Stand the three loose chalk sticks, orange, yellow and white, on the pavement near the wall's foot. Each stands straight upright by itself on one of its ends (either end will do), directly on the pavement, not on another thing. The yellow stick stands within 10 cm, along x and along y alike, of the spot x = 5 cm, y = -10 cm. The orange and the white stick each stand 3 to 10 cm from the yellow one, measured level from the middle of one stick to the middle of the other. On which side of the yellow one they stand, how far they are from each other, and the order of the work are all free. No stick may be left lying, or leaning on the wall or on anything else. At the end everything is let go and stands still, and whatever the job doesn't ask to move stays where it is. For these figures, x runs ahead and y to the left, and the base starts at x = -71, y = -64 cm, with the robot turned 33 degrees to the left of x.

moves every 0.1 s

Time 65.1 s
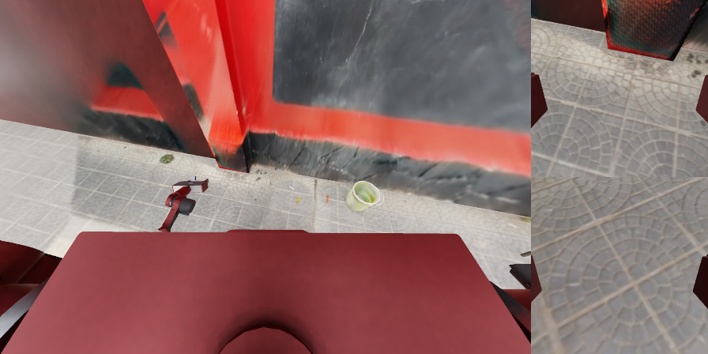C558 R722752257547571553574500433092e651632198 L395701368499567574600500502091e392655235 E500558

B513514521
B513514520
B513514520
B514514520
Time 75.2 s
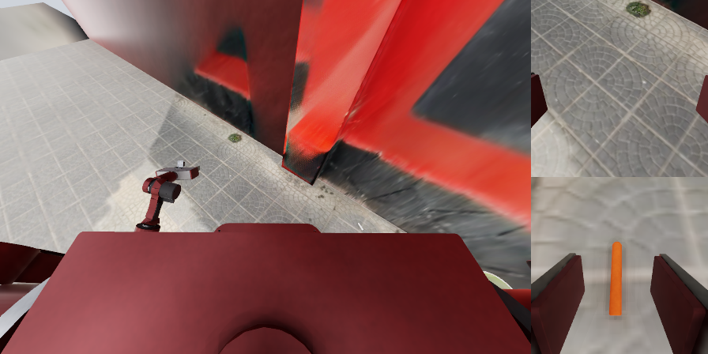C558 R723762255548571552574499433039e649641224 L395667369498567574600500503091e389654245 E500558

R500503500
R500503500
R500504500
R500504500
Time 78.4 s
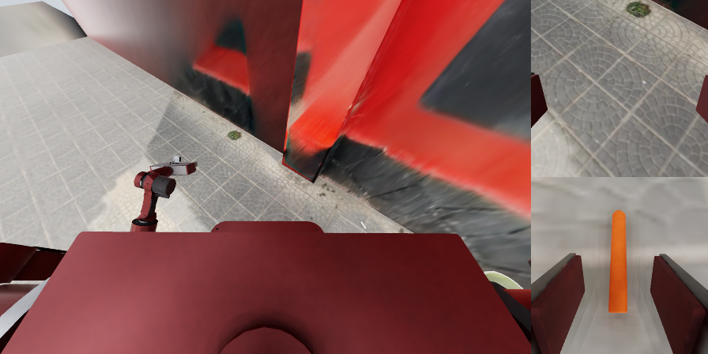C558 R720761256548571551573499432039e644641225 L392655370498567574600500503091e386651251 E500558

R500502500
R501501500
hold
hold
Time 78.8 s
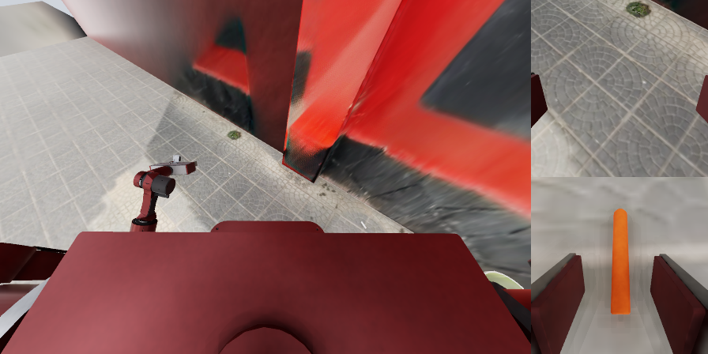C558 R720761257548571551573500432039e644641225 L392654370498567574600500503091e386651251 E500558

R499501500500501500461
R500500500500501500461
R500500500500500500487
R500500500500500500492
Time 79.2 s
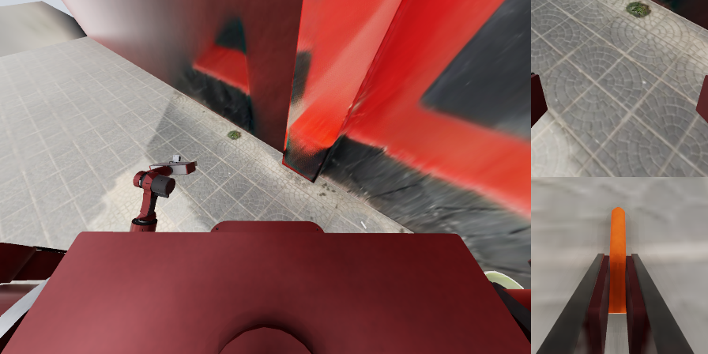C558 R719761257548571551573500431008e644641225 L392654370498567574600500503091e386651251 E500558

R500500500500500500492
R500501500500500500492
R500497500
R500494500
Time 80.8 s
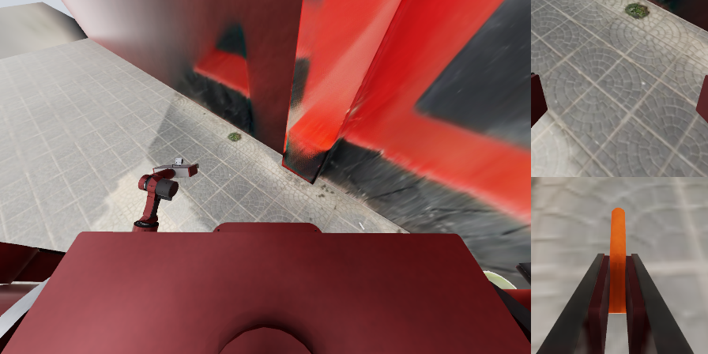C557 R720756257549571550572500431008e651633211 L395659375499567574600500501091e387651253 E500558

hold
hold
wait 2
R499500503501502501492e499500500
R495500511505507503492e496503502
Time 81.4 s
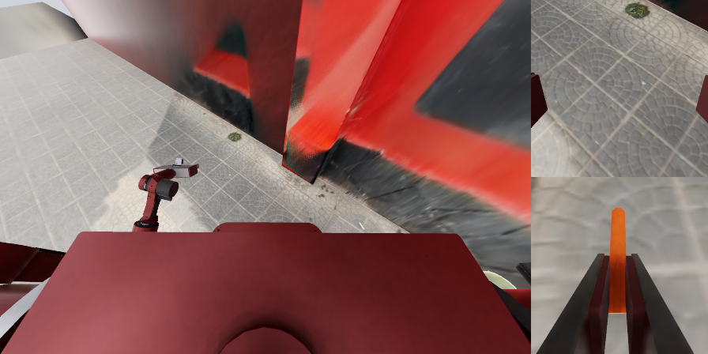C557 R720756258550571550570502428008e650633211 L395660375499567574600500501091e387651253 E500558

R491501522510513507492e491507506
R487503530515519511492e488510510
R485502538519523513492e485512513
R483500544523528516492e481513515
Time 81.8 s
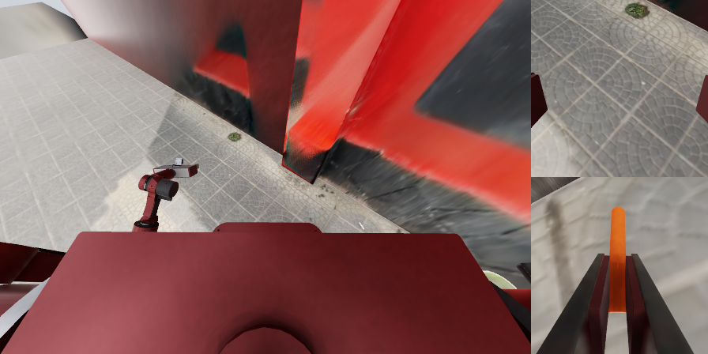C557 R716757269553567551547526416008e646637214 L395660375499567574600500501091e387651253 E500558

R483499546525532519492e479514516
R484497547528535522492e477514518
R485494547530538524492e475513520
R486493544531539525492e475512520
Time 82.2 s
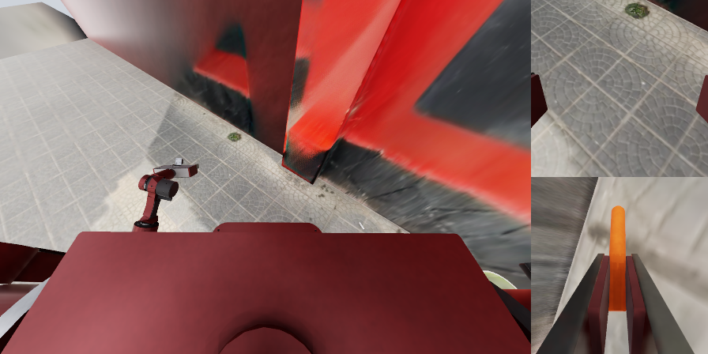C557 R710756290560564548486568428008e636643222 L395660375499567574600500501091e387651253 E500558

R488493540532539526492e475511522
R490492535532539527492e474509522
R492492528532539527492e474508521
R493494522531539526492e476506521
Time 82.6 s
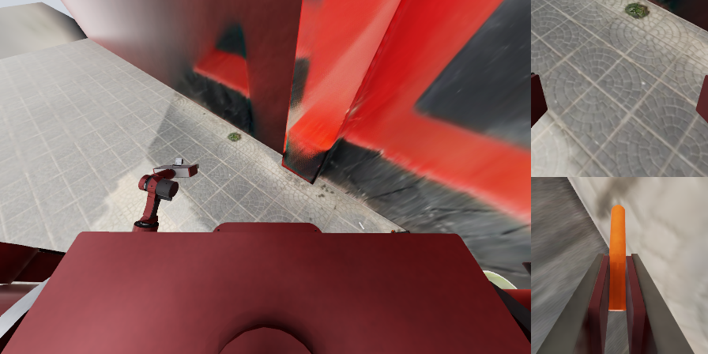C557 R706752306562566542426567504008e623647233 L395660375499567574600500501091e387651253 E500558

R494496517529536524492e478505520
R494497511528534523492e480503517
R496498505524531521492e481503515
R495500502521528519492e482502515
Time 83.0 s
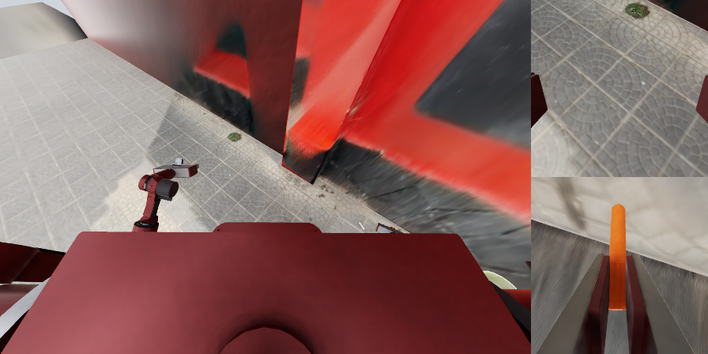C557 R704751311560570538428528564008e615649240 L395660375499567574600500501091e387651253 E500558

R495501501519524516492e485501512
R496501499515519512492e489501508
R497501498511514509492e491500506
R498501499506508505492e495500503
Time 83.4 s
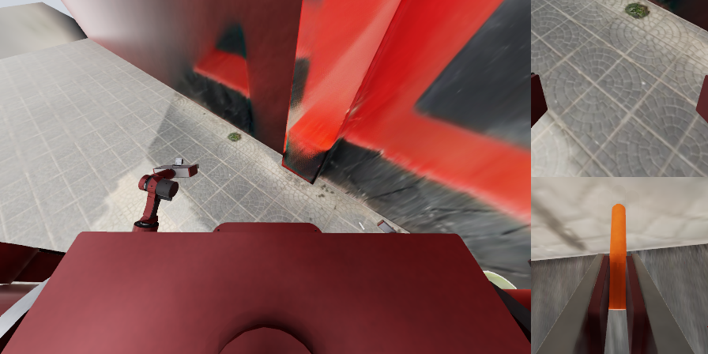C557 R702751310558572537445502584008e611649244 L395660375499567574600500501091e387651253 E500558

R499500499502503502492e498500501
hold
hold
hold
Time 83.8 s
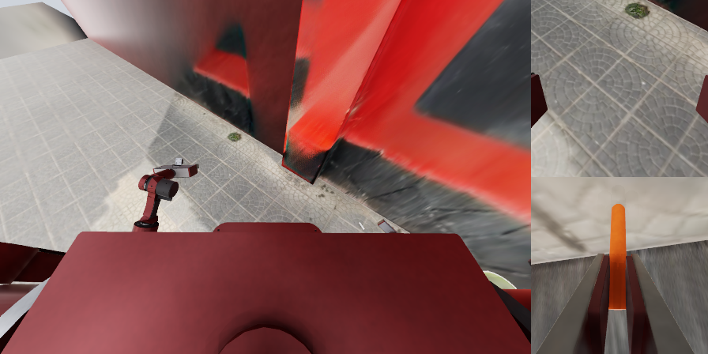C557 R702751311558572537446500584008e610649244 L395660375499567574600500501091e387651253 E500558

hold
R500502500
R500503500
R501503500
R501503500
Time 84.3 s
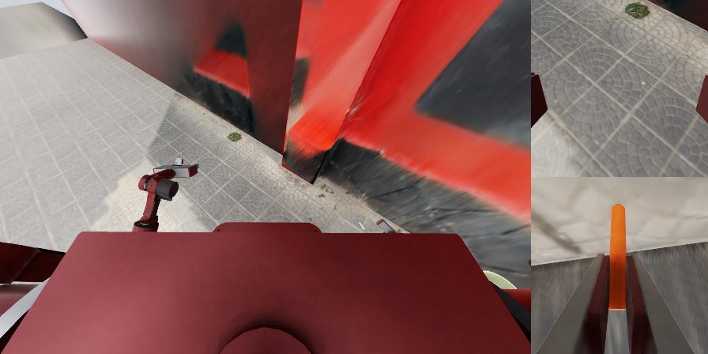C557 R702752312558572538446500584008e613649244 L395660375499567574600500501091e387651253 E500558

R501503499
R501502500501500499492
R501502500
R502503499
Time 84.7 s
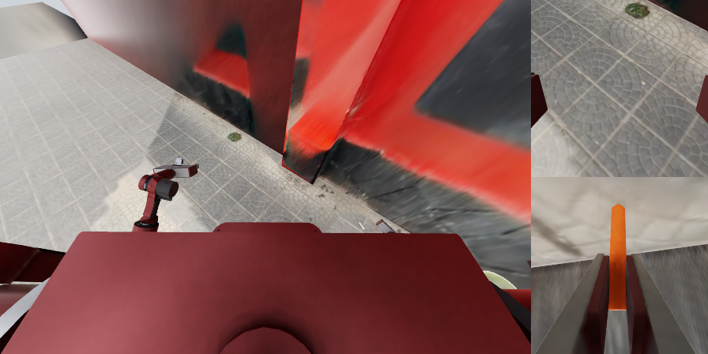C557 R702754312559572538446499584009e617649241 L395660375499567574600500501091e387651253 E500558

R501502500
R501502500
R500502500
R501501500
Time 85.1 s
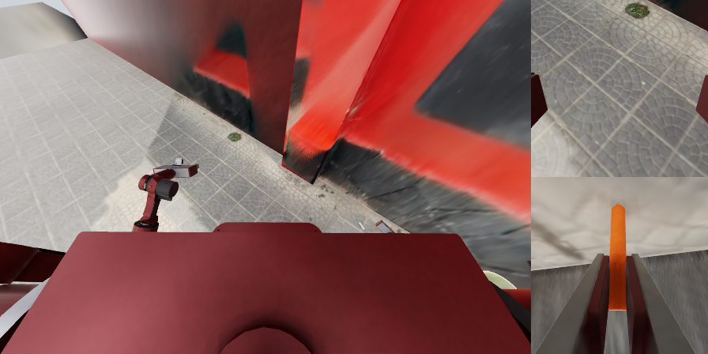C557 R702755311559572538446500584009e619648241 L395660375499567574600500501091e387651253 E500558

R500502500
R500502500
R501502500
hold
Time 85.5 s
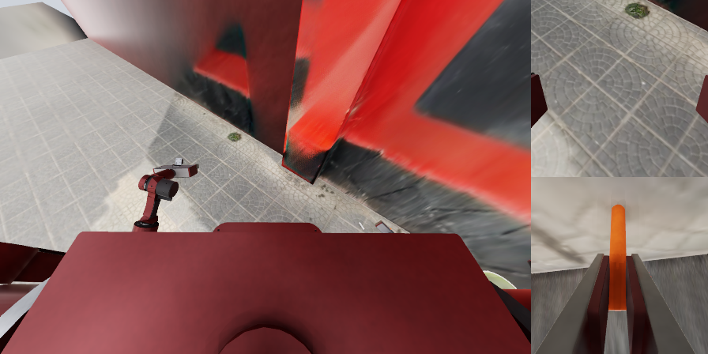C557 R702756310559572538446500584009e621648241 L395660375499567574600500501091e387651253 E500558

hold
hold
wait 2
R500500500500500500530
R500500500500500500530
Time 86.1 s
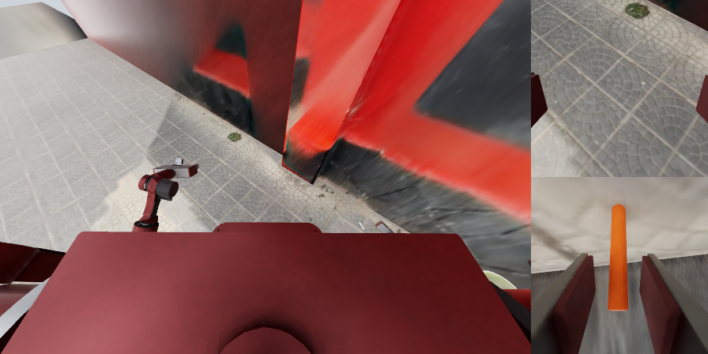C557 R702756310559572538446500584032e621648241 L395660375499567574600500501091e387651253 E500558

R500500500500500500511
hold
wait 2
R499496499
R498491499
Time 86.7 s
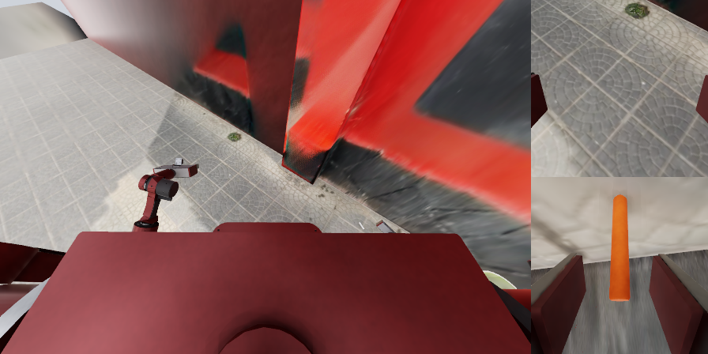C557 R703754311559571538446500584038e619648241 L395660375499567574600500501091e387651253 E500558

R496489498
R494489497
R494489497
R496493499
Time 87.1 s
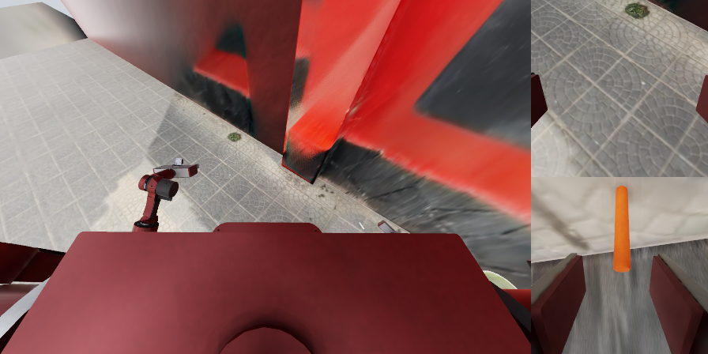C557 R701750309559572538446500584038e608650243 L395660375499567574600500501091e387651253 E500558

R496492499
R496488499
R496487498
R496491499
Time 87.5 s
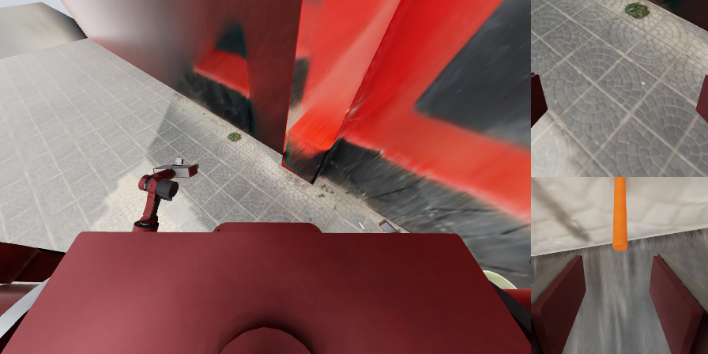C557 R700745309559571538446500584038e599650247 L395660375499567574600500501091e387651253 E500558

R496492499
R497490499
R498494500
hold
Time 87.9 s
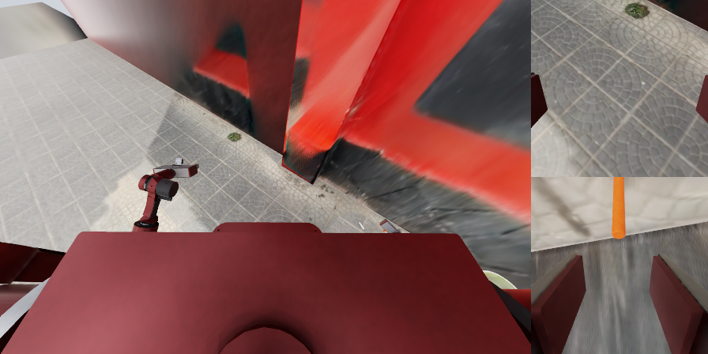C557 R699742309559571538446500584038e595650249 L395660375499567574600500501091e387651253 E500558

hold
hold
R499501500499499499500e500500499
R497502499494494497500e499500496
R494503496489488494500e499501492
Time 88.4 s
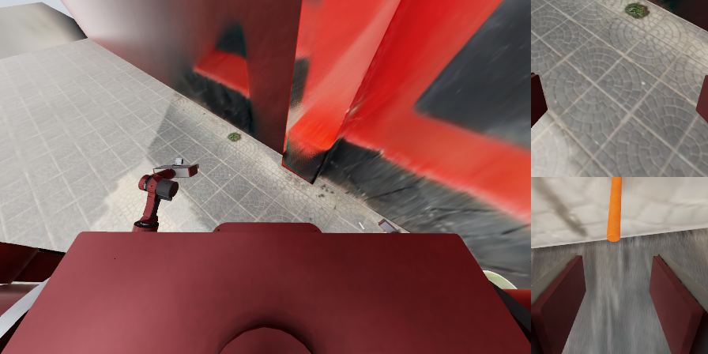C557 R698743309558572538441506580038e595650248 L395660375499567574600500501091e387651253 E500558

R492505495484482491500e499501489
R490508492479478488500e499501486
R488508490475473486500e498501483
R486509488472469484500e498501480
